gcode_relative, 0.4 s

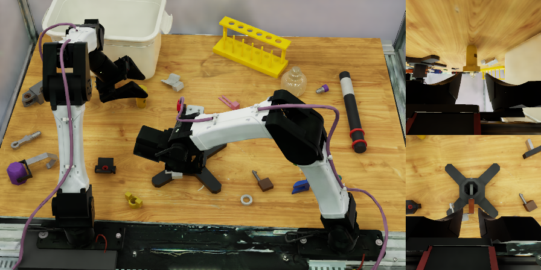R 188 64 76, 71 -6 -70, -10 -100 -2, 36. L 452 209 76, 9 -49 -87, 98 19 -1, 62. Camera -668 0 1199, 64 2 -77, 3 -100 0

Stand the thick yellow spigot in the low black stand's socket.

T1 G91 G1 X2.2 Y-0.3 Z-4.3 A-0.1 B0.3 C0.0 S35.7
T2 G91 G1 X0.1 Y0.1 Z0.2 A0.0 B0.0 C0.0 S61.6
